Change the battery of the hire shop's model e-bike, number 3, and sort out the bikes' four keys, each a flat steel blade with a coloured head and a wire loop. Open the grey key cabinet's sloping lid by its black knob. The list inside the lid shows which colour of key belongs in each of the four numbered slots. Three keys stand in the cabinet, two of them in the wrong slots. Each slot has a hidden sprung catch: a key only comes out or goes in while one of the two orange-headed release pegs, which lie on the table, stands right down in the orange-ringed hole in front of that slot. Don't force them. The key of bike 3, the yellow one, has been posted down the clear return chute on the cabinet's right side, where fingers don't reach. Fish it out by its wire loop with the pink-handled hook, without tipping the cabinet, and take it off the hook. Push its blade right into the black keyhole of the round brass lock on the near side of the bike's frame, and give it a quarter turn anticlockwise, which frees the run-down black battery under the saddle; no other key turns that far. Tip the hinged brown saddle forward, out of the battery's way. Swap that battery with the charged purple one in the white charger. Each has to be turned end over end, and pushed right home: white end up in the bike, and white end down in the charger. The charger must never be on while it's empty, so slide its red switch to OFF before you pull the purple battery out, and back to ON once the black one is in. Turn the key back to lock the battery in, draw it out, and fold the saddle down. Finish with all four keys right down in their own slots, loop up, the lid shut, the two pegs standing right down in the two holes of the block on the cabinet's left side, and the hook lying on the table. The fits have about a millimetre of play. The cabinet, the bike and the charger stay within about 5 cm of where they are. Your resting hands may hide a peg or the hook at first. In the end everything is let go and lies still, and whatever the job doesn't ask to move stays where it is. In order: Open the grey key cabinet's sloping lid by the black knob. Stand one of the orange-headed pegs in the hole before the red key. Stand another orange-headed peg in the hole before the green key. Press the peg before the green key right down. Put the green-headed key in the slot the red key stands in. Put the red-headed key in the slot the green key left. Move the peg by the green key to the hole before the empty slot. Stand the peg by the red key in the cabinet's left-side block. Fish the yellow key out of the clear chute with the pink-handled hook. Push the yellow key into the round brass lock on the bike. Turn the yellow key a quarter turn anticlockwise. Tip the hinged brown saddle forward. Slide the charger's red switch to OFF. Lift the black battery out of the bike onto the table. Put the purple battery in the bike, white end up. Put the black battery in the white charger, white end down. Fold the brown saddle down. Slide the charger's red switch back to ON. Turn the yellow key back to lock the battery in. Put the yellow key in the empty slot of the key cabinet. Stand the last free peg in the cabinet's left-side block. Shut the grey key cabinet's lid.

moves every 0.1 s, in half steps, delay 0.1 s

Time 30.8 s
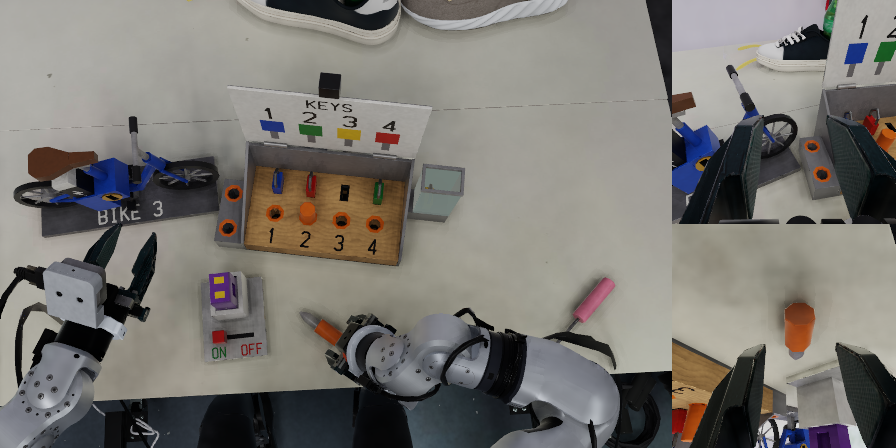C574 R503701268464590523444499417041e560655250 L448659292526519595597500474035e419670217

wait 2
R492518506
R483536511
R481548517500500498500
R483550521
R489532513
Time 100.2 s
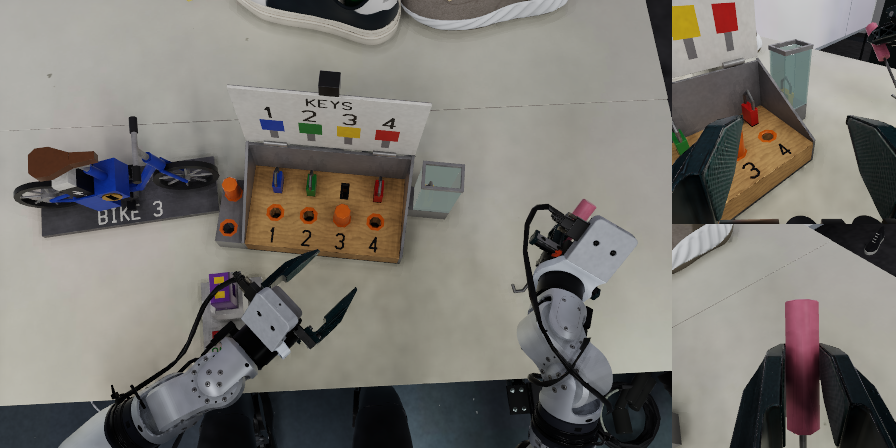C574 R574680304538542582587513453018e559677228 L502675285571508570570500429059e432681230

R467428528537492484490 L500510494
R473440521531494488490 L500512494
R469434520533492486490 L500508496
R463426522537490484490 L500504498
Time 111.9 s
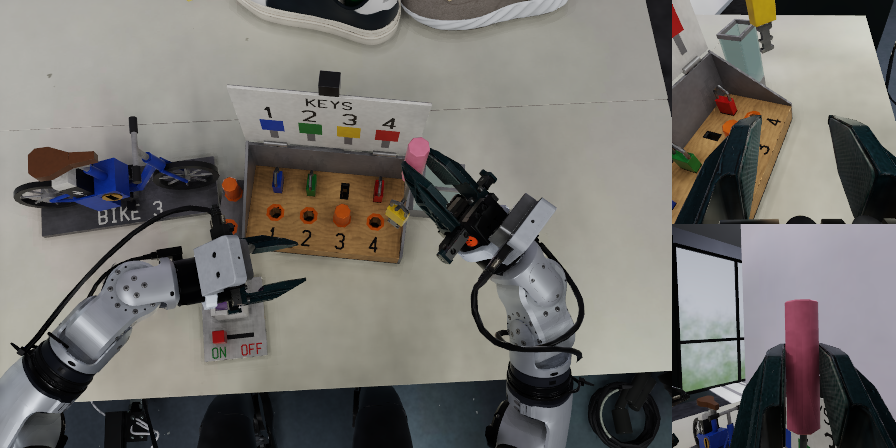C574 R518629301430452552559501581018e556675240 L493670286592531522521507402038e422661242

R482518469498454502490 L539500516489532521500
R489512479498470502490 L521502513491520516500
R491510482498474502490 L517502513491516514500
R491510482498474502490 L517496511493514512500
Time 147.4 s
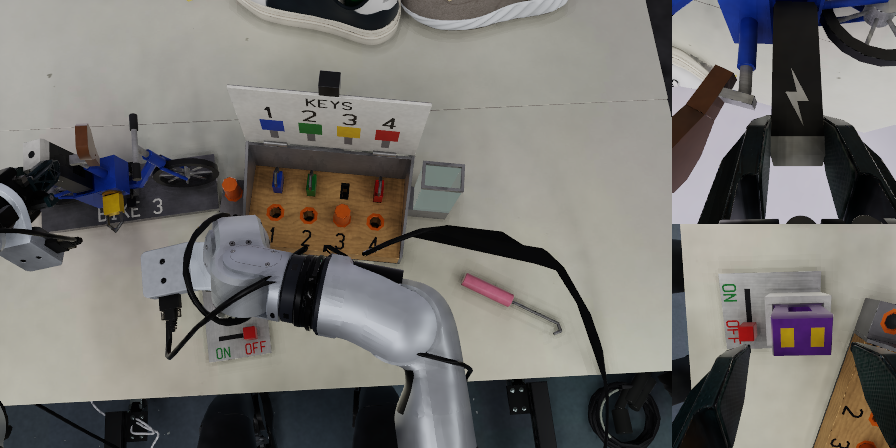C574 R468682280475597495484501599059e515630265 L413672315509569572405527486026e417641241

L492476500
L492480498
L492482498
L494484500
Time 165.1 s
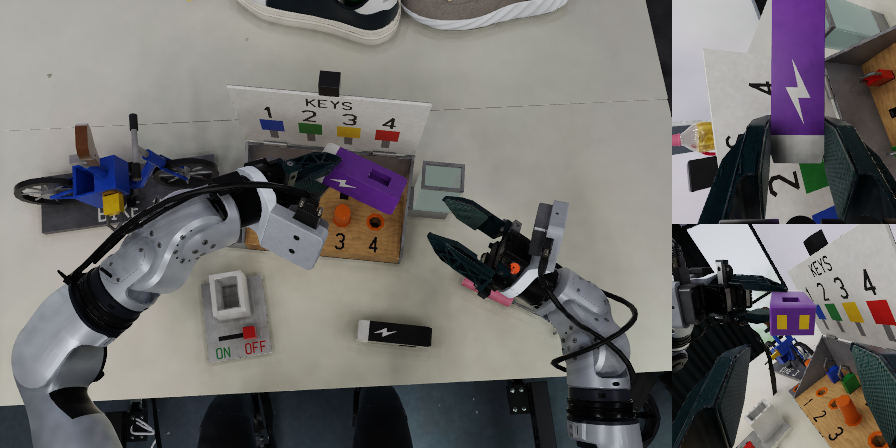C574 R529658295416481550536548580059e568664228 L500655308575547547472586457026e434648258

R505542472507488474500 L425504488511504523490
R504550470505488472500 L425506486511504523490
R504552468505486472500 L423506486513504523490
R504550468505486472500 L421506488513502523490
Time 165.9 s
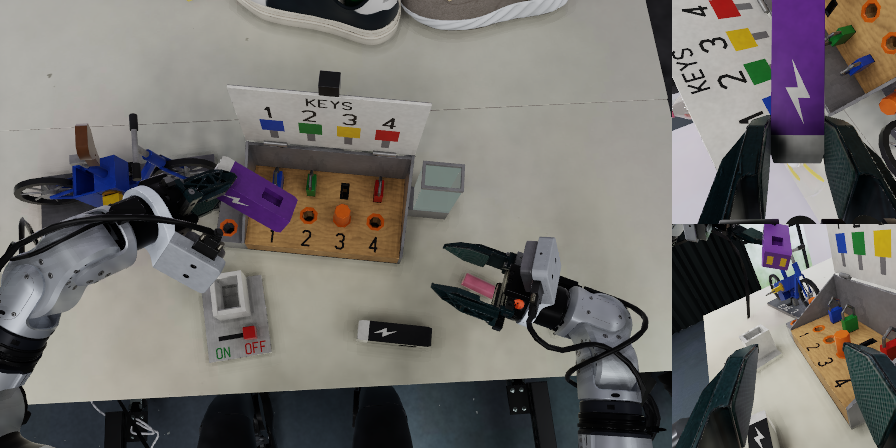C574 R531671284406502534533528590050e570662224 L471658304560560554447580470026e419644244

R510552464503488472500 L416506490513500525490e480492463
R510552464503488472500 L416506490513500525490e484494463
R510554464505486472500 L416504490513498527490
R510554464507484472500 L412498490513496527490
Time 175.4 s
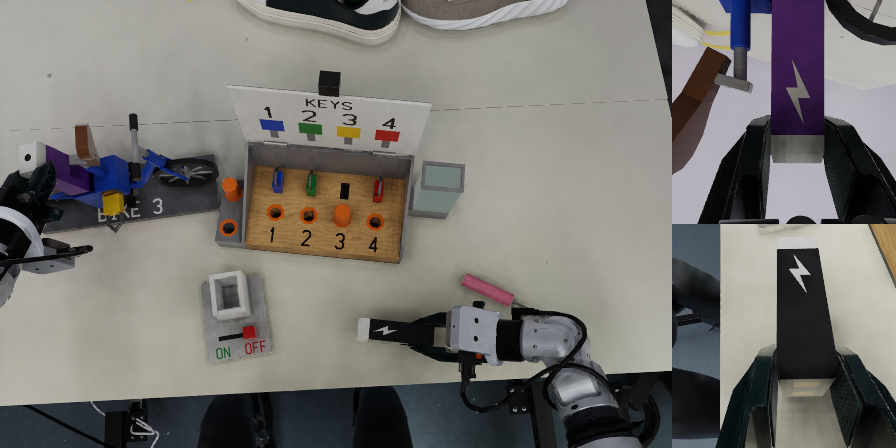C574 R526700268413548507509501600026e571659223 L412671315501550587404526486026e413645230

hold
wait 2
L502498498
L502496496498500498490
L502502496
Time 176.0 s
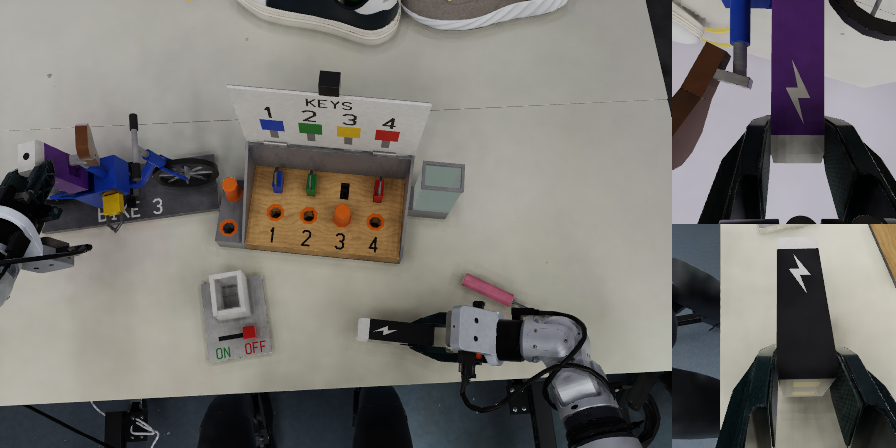C574 R526700268413548507509501600026e571659223 L412670315501549587404526486026e413645230

L506512498
L506512498
L508516500
L508520500
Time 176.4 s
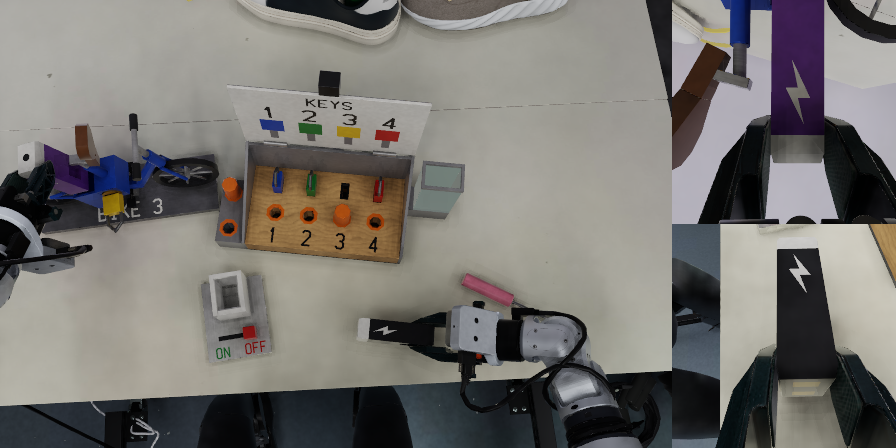C574 R526700268413548507509501600026e571659223 L412671315501549587405527486026e413645230

L506516500
L504514498
L504510498
L504510498
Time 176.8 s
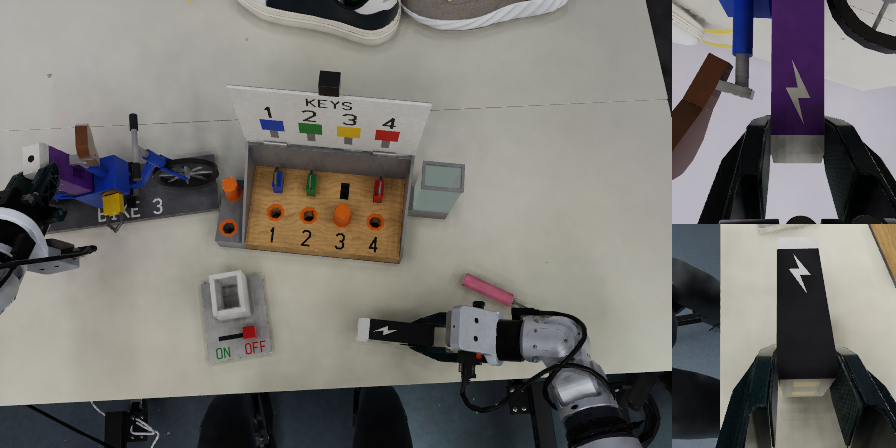C574 R526700268413548507509501600026e571659223 L413672315501549587405527486026e413646230

L504508498
L502508498
L502508498
L502508498
L502506498
L502506498
L502506498
L502504498
L502504498
L502504498
L500504498
L500504498
L500504498
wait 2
R476486507508490490490 L504512500
R451472514517480483490 L508522500498502500490
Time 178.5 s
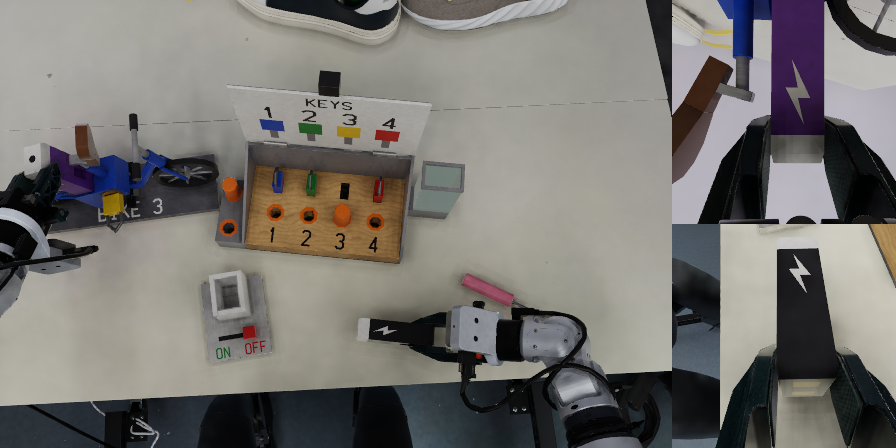C574 R526699268413548507509501600026e571659223 L413672315501548587405527486026e413646230

R455478510515482483490 L508520500
R452482504513480483490 L508526502
R446476505517478479490 L512536503
R458480504515484483490 L508528502
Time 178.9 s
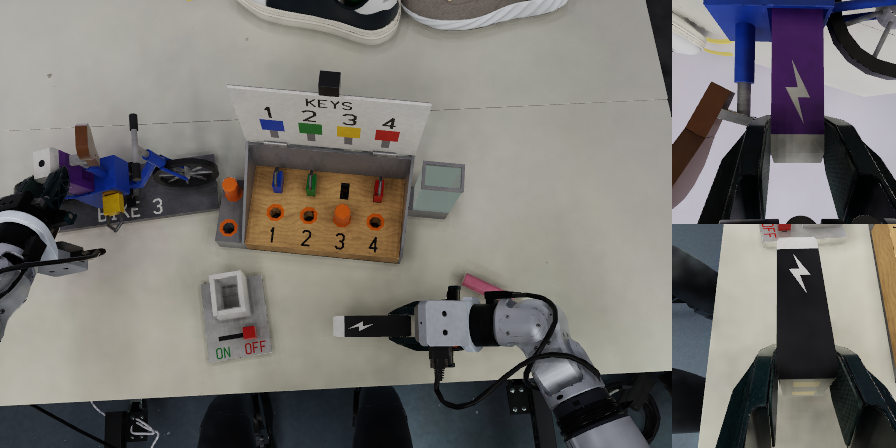C574 R517694271417556503496489599026e571657227 L414676315501549587405527486026e413648230

R458486498513484481490 L512538503
R452480500517482479490 L514548503
R438468503527476475490 L514542501
R438472497525476473490 L506520500
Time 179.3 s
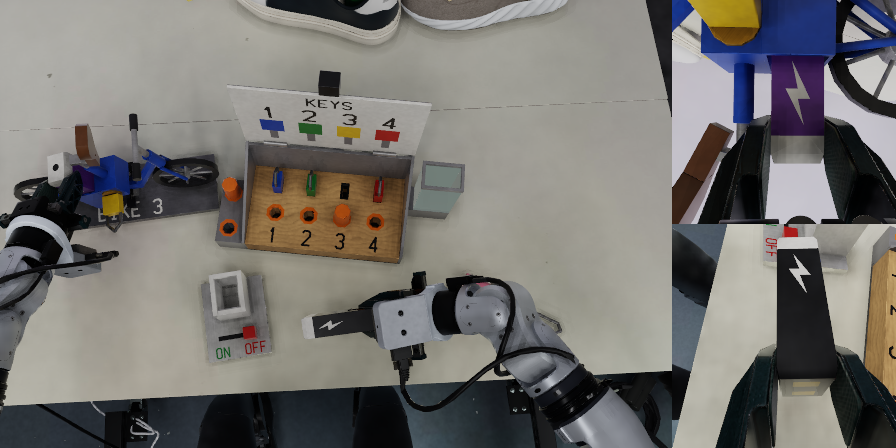C574 R508688272424565500482478596026e569654235 L416682316501549587405527486026e414651231

R442478495525476473490 L504508498
R446480495525478471490 L504508498
R452484498525480471490 L504508498
R456486500527480471490 L504508498
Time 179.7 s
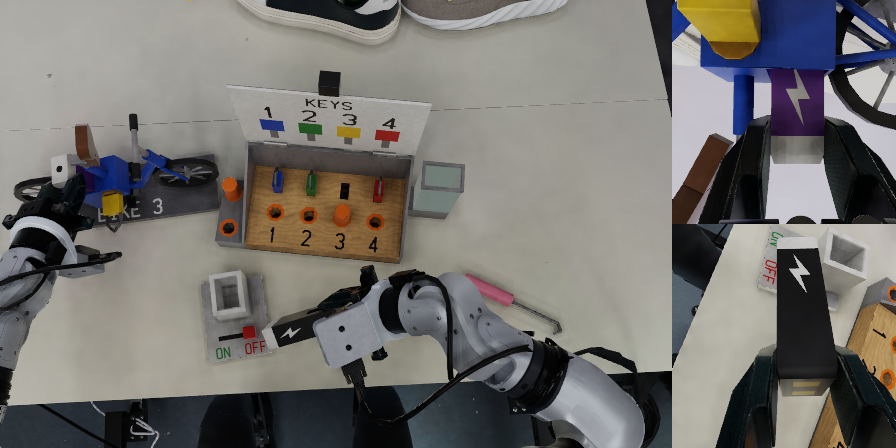C574 R497681271434575501462466586026e564653246 L416683316501549587405527486026e414652231

R458488502527478473490 L504508498
R460488504527480473490 L504508498
R460488506529480473490 L504508498
R464490508529480473490 L504508498
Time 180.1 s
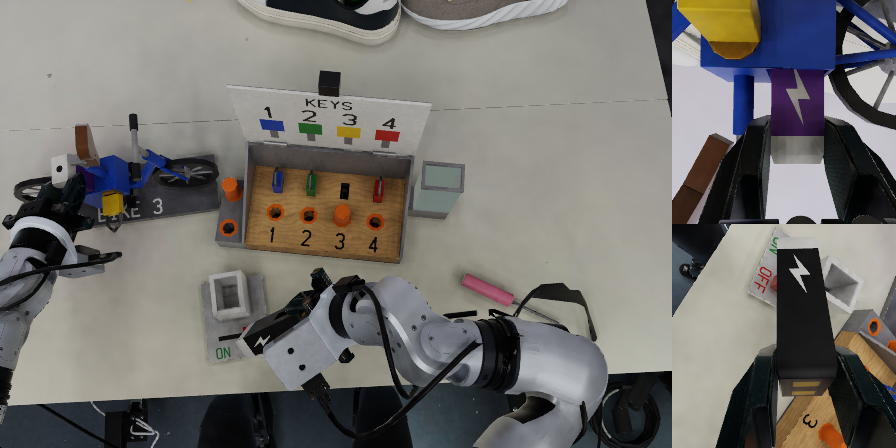C574 R489678270446584505443460572026e555648257 L416683316501549587405527486026e414652231

R465490510531480476490 L504508498
R465490512531480476490 L504508498
R467488516531480476490 L504508498
R467488518531480476490 L504508498
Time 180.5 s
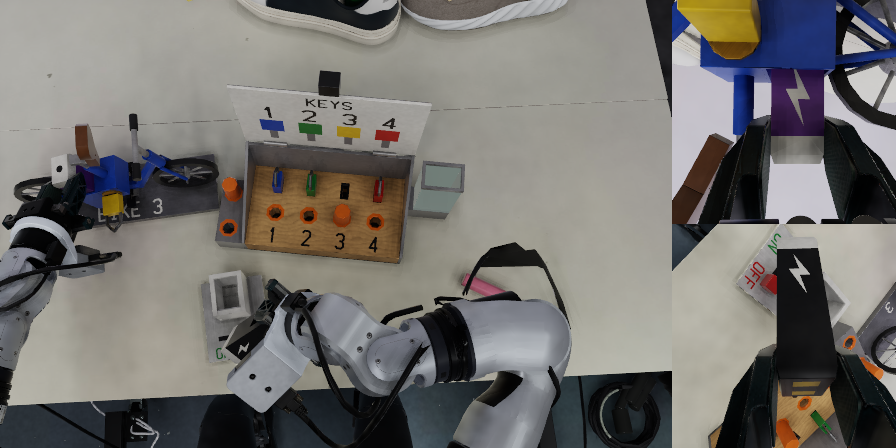C574 R482675270458590512426458553026e544641264 L416683316501548587405527486026e414652231

R469488520531478476490 L504506498
R469488522533478478490 L502506498
R471490527531478478490 L504508498
R471490529531476476490 L504506498
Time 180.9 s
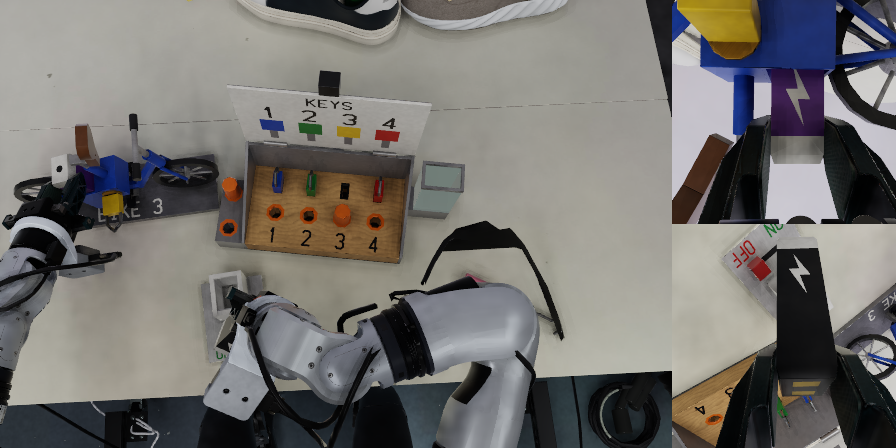C574 R477674271469592522413463533026e535633266 L416683316501548587405527486026e414652231

R473492529531476476490e454456494 L504506498
R474494531531476476490e454456490 L502506498
R474498531529476475490 L502506498
R477502529525476473490 L502506498
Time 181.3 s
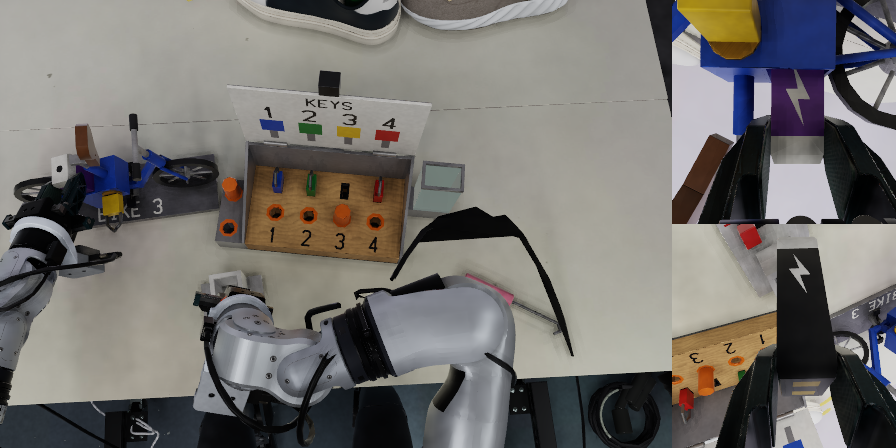C574 R473673274478592533405473512026e527627265 L416683316501548587405527486026e414652231

R476498533527476475490 L502506498
R480496531525480479490 L502506498
R484496531523484483490 L502506500
R485496527521486483490 L502506500
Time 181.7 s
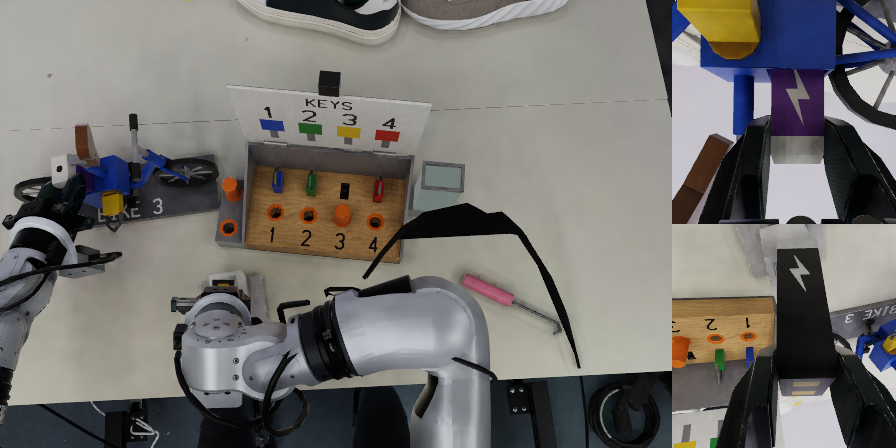C574 R470674277486590540401487495026e520624264 L416683316501548587405527486026e414652231

R485496527519486483490e471478484 L502506498
R485494527519486485490e471478484 L502506498
R491496524515490489490 L504506498
R493498518510496493490 L502506498
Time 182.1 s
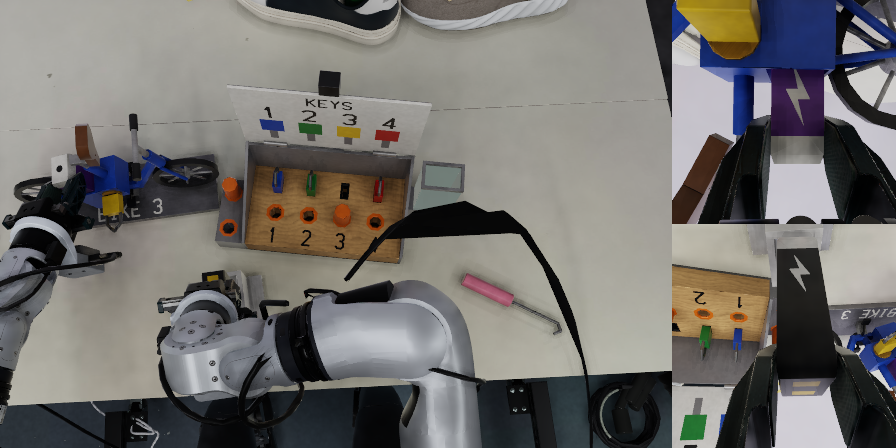C574 R468674280490588547401498484026e516622262 L416683316501548588405527486026e414652231

R493492516508500498490 L502506498
R493490514508502500490 L502506498
R495488514508502502490 L502506498
R495490514508502502490 L504506498
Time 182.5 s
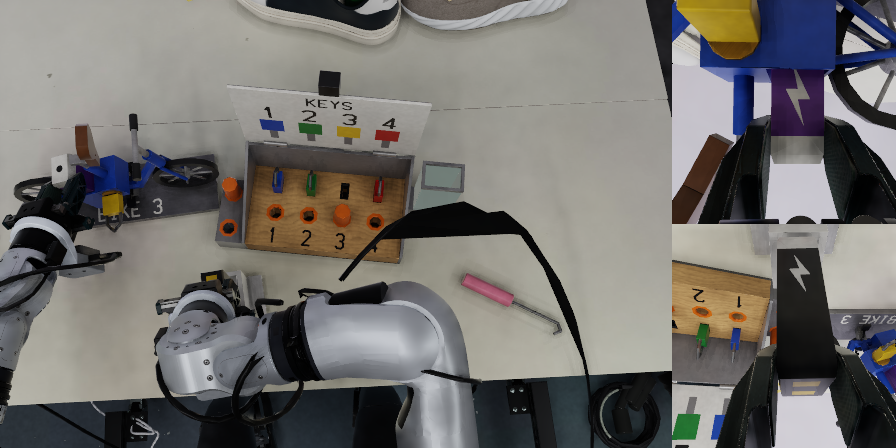C574 R467675280492588547402500482026e515622262 L416683316501548588405527486026e414652231

R495490514508502502490 L502506500
R497492512506502502490 L502506500
R498494508 L502506498
R498496504 L502506498
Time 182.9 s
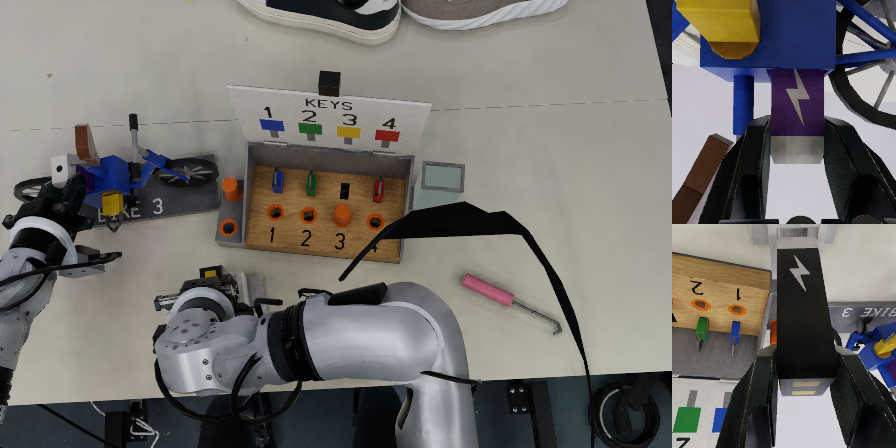C574 R467674281491587549402500482026e515621262 L416683316501548588405527486026e414652231

L502506498
L502506498
L502506498
L502506498
R500508500 L502506498498500500514
R498516502 L502506498498500500511
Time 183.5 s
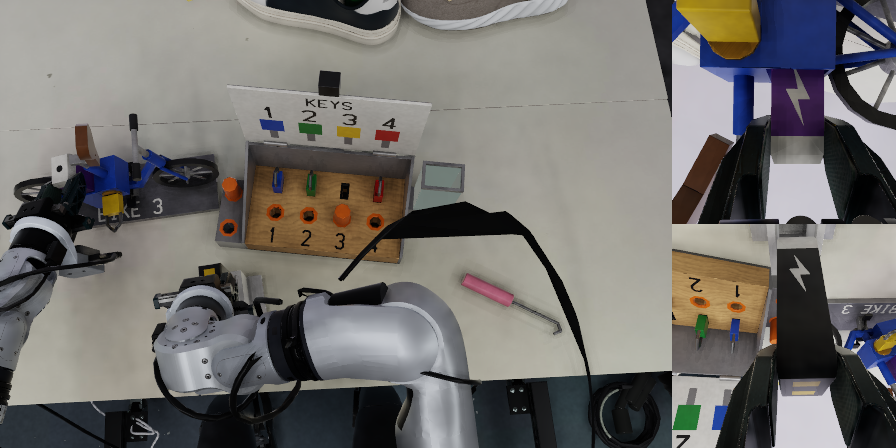C574 R467674282491586550402500483026e515621262 L416683316501548587405527486026e414652231

R498514502 L502504500498500500509
R500510500 L491474512508498500500
L491474512508498500500
L492482508506498500500
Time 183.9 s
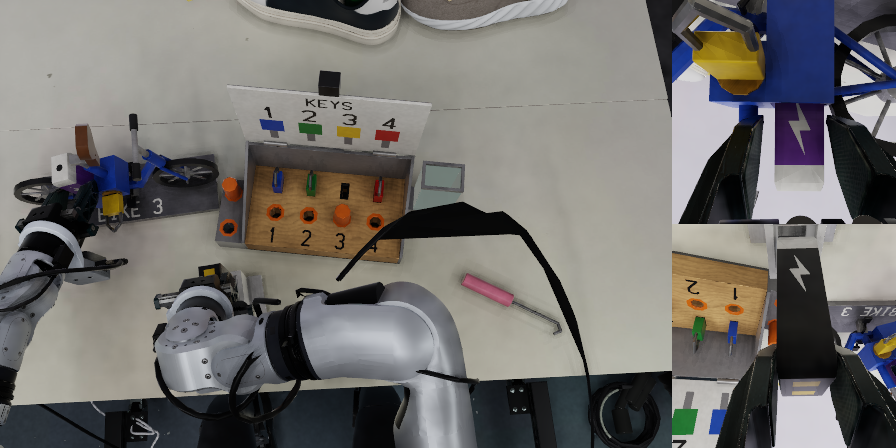C574 R466675282491586550402500482026e514622262 L418687315503552585405527487036e414652231

L497470480506498502500
L500458454508500504500
L509448442510502503500
L526444465522506505500
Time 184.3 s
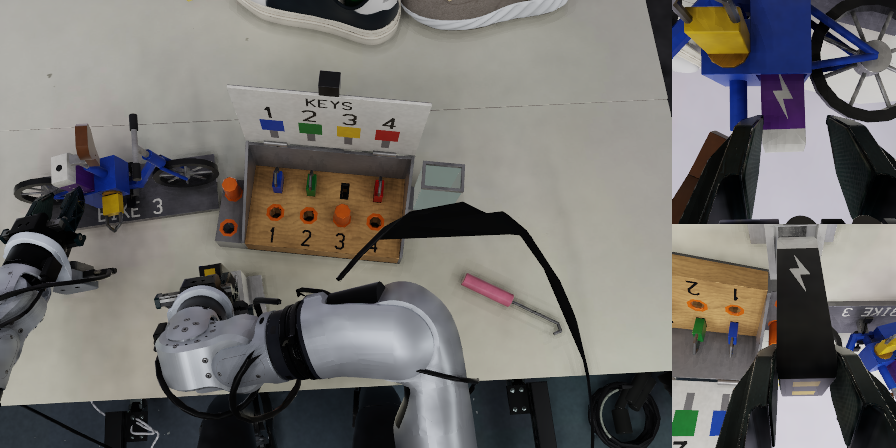C574 R467675282491586550402500482026e514622262 L415682309500550586404524486036e413648226

L541444488534510508500
L542446502541512512500
L538450504541512516500
L542450506541512518464
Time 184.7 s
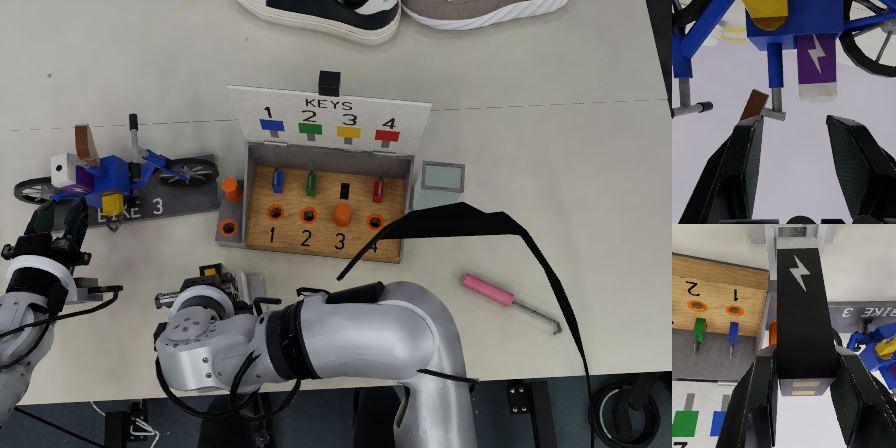C574 R467675282491586550402500483026e514622262 L421674306502534594402520494036e412643221

L546456506541512520464
L552462509537514522478
Re498490494 L556466511535516522500
Re498490494 L545476526527514519500
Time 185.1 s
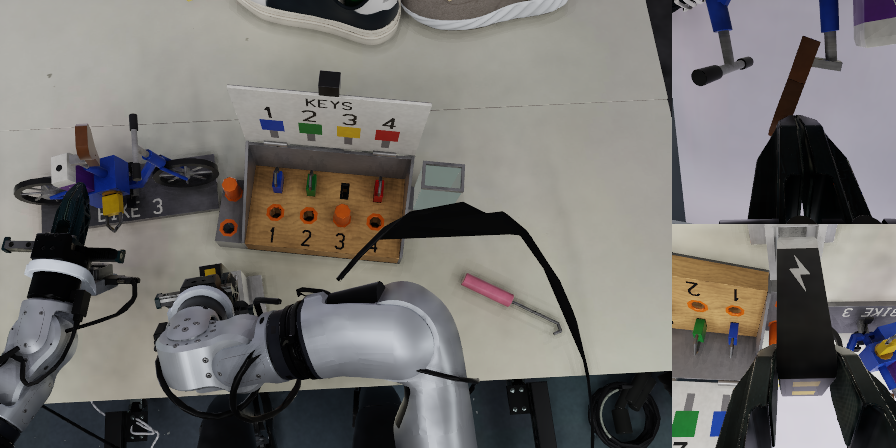C574 R466675282491586550402500482026e514622262 L428665308506511599401510505000e412648222

L534492538519510517500
L512508549507504512500
L498516548498502508500
L475510529494500504500e503490520
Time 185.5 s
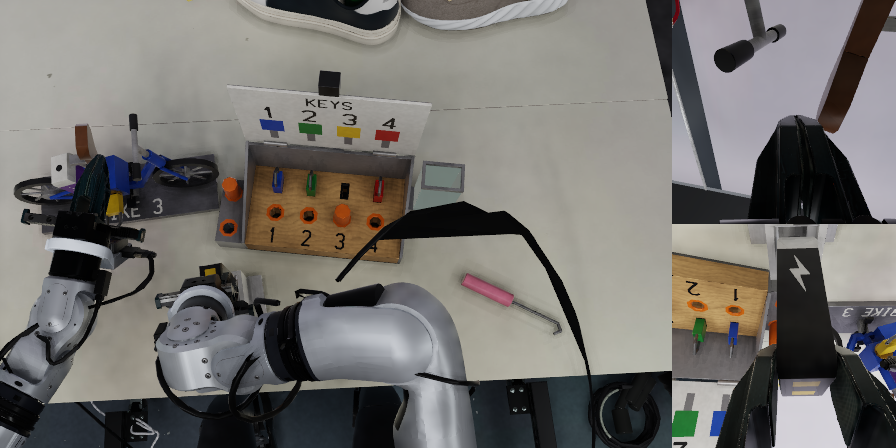C574 R467676282491586550402500483026e514621262 L434661315512497599401502512000e414655227

L460502508494500504500e494472502
L448504493
L446502491
L444510493
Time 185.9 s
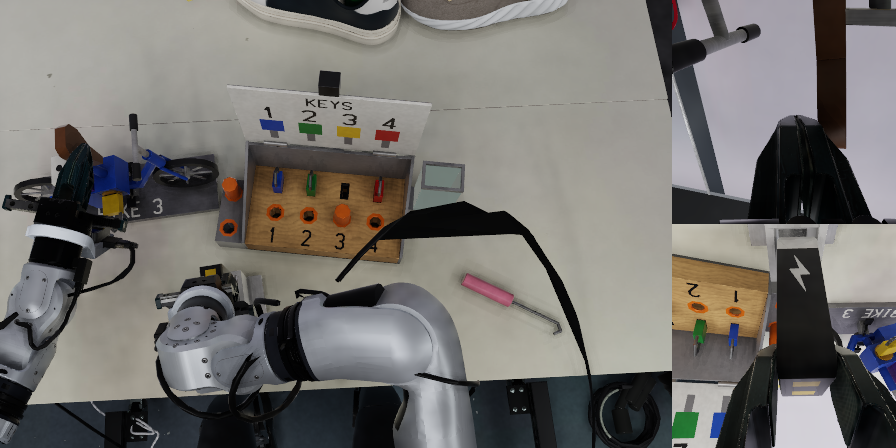C574 R467676282491586550402500483026e514621262 L429660317514500599401499514000e413652228

L442512493
L444518493
L446524493
L454534496
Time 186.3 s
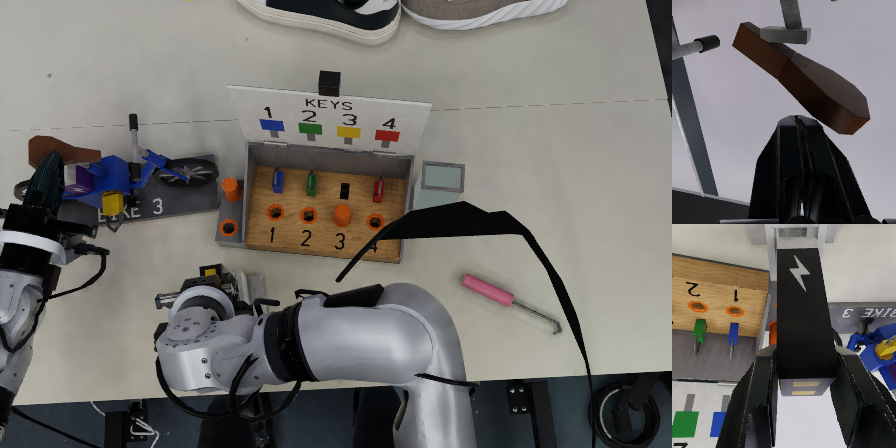C574 R467676282491586550402500483026e514621262 L420663316514500599401500514000e413652227

L462544496
L476534497
L488522497e502498506
L496514498e500492504
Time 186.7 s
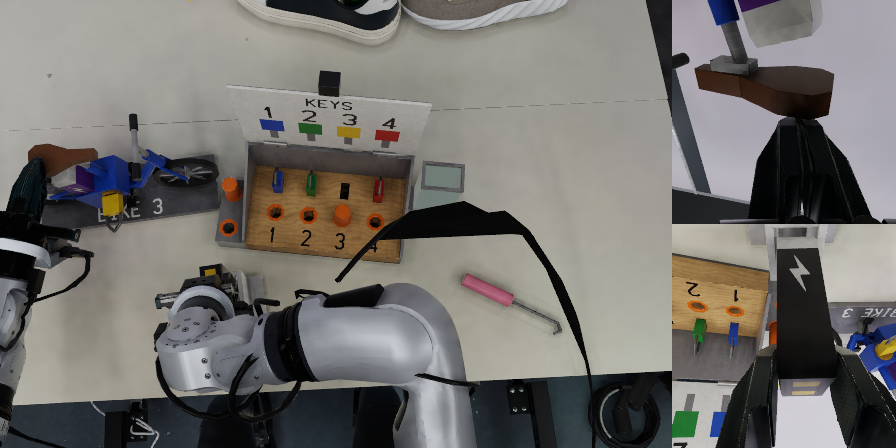C574 R467676282491586550402500483026e514621262 L413667316512499599401500512000e414655227

L501514484
L501510472
L506506470
L507500476
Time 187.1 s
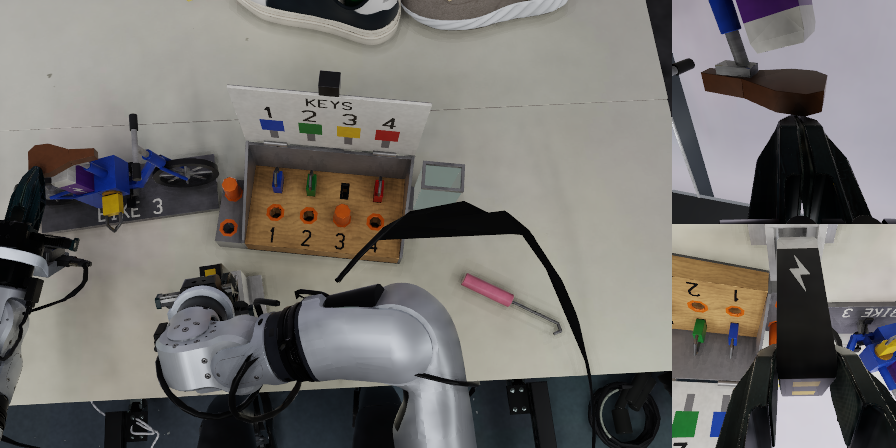C574 R467676282491586550402500483026e514621262 L413668313512501599401499512000e413653226

L505496480
L503494482
L503496484
L503498484
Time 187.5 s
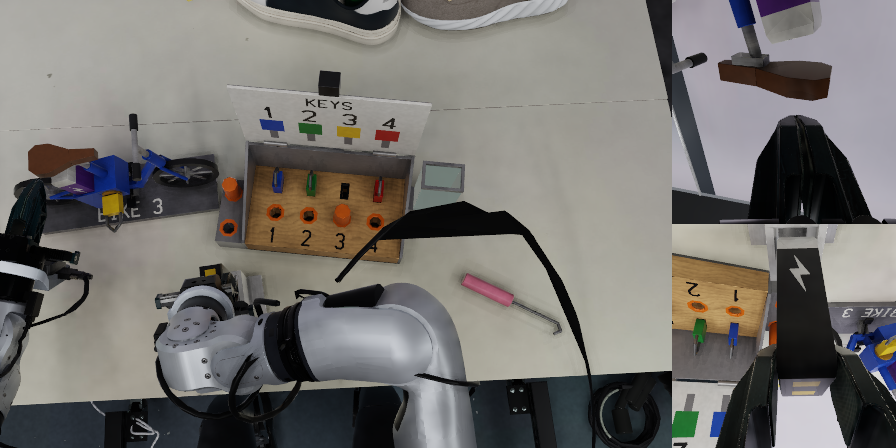C574 R467676282491586550402500483026e514621262 L414667309513501599401500513000e412650223

L501498486
L501500490
L498502496
L496502498
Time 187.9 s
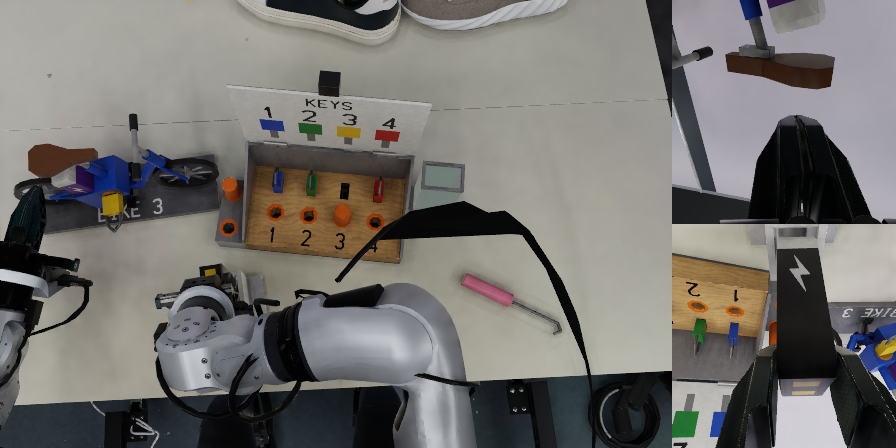C574 R467676282491586550402500483026e514621262 L415666307513500599401500513000e412648222

L496504498
L496504498
L496504500
L498504500
L498504500
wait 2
R502502498498498502490
R502508498
R502514498
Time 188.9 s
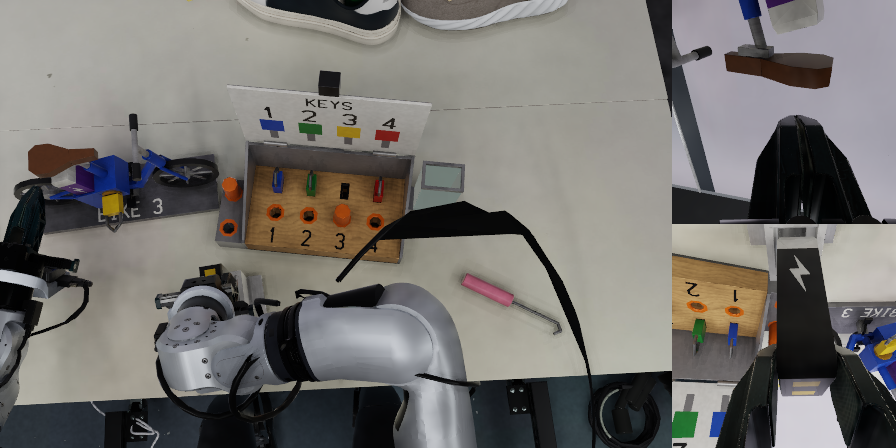C574 R467676282490586549402499482026e514621262 L415667307513500599401500513000e412648221

R502514502
R502516502
R500518502
R500516500
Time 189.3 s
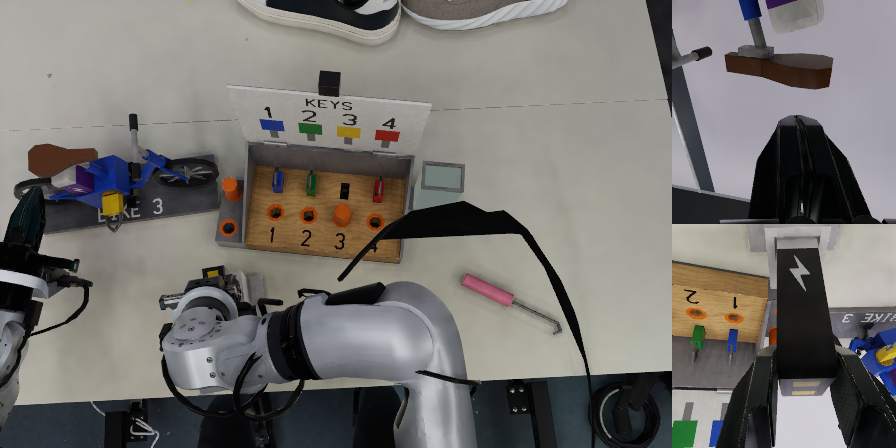C574 R467678282490587549402499482026e514622262 L415667307513500599401500513000e412648221

R500512500
R502506498
R500504498
hold
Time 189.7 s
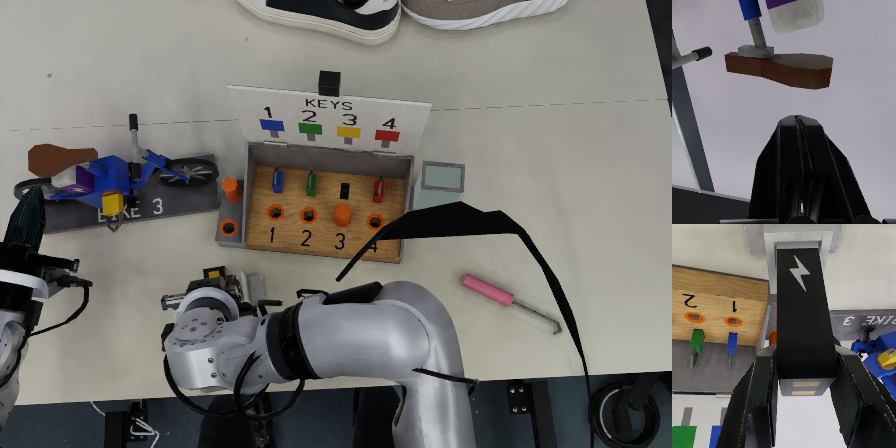C574 R467679282490586549402499482026e514623262 L415667307513500599401500513000e412648221

hold
hold
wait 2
R500520498
R500534500
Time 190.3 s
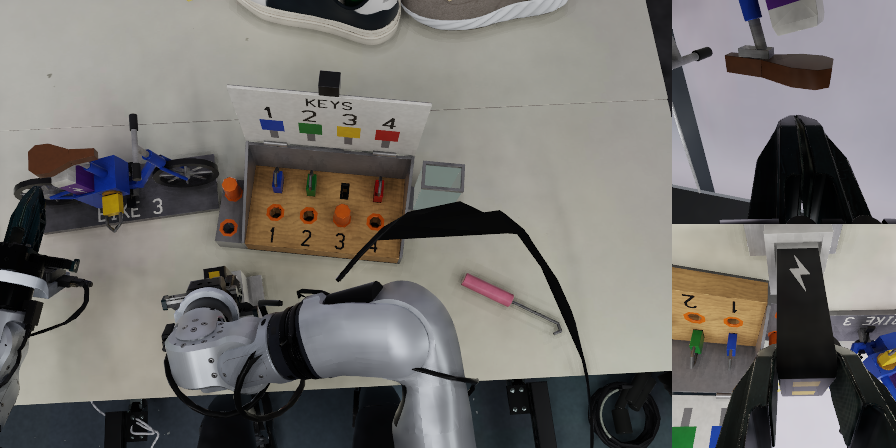C574 R467680282490586549402499482026e514624263 L415667307513500599401500513000e412648221

R500538500
R500522500
R500518502500502498490
R500518502
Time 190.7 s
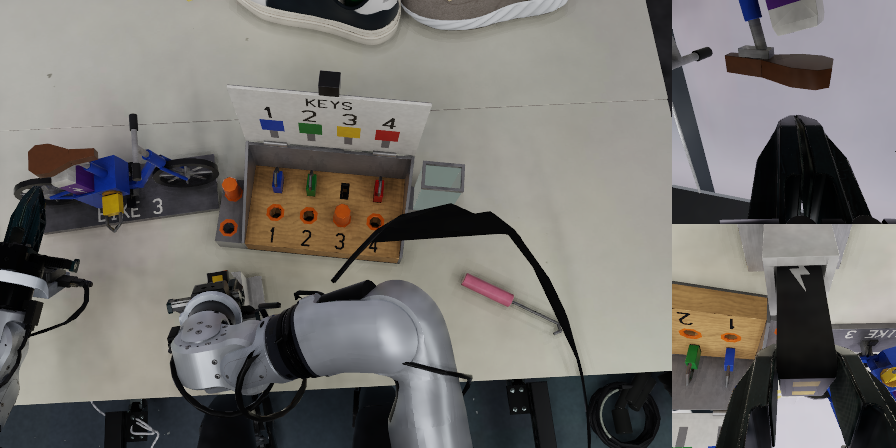C574 R467685282490587549402499482026e513626263 L415667307513500599401500513000e412648221

R500520502
R500518502
R500516502
R500516502
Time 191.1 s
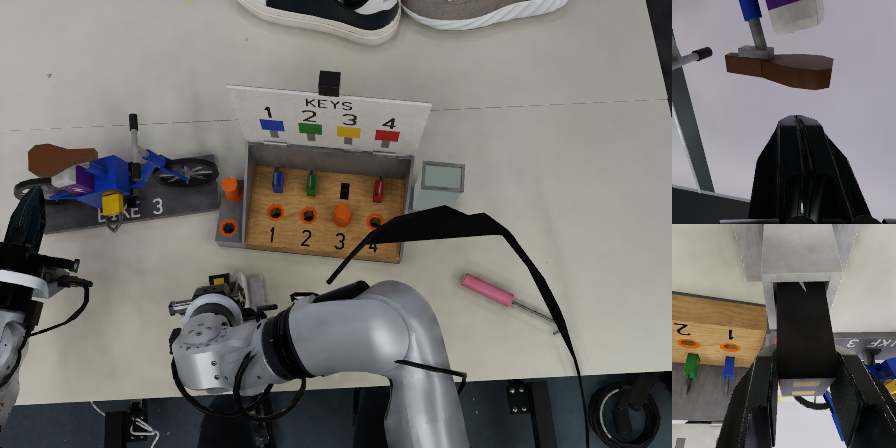C574 R467688282491587549402500482026e512628264 L415667307513500599401500513000e412648221

R500514504
R500510504
R500508504
R502508502
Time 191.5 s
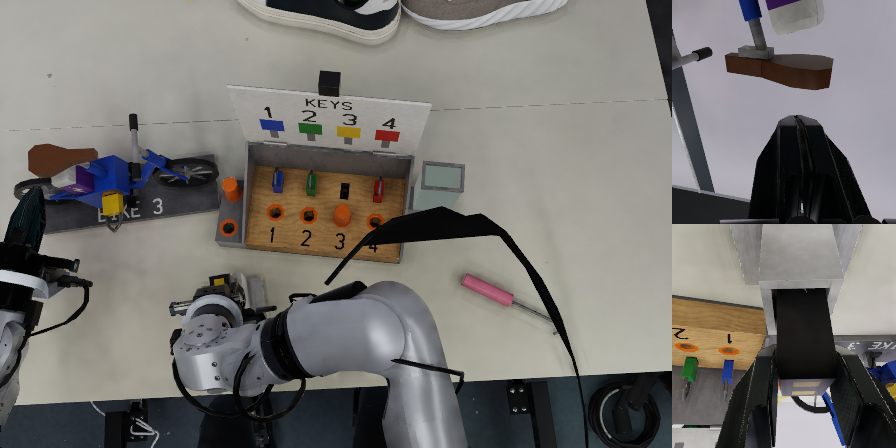C574 R467690282491587549402500482026e511629264 L415667307513500599401500513000e412648221

R502508502
R502508502
R502508502
R502508502
R502508502
R502508502
R502508502
R502508502
R502508502
R502508502
R502508502
R502508502
R502508502498500500523
R502508502498500500523
R502506502498500500519
hold
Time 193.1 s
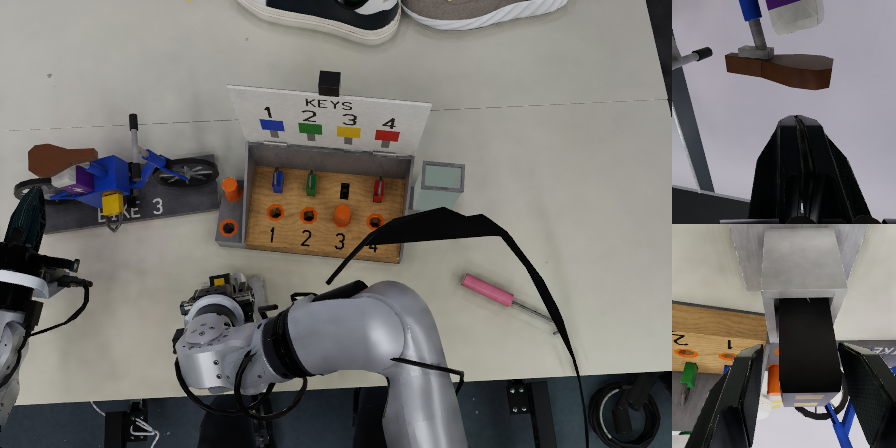C574 R467691282491587548402500482046e511630264 L415667307513500599401500513000e412648221

hold
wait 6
R503474484498502502500
R508450466496504504500
R506440452492506504500
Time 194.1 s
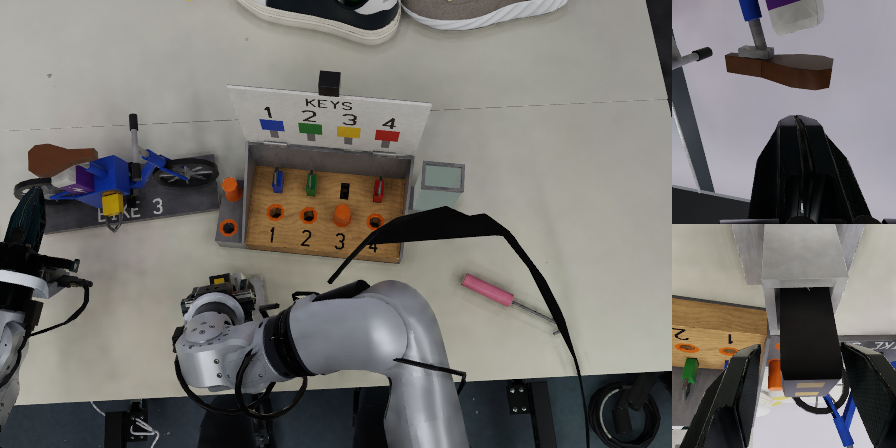C574 R467688282490587549402499483047e512629264 L415667307513500599401500513000e412648221

R509462450481512511500
R510480458471518517500
R514494463465522520500
R514498465465522520500
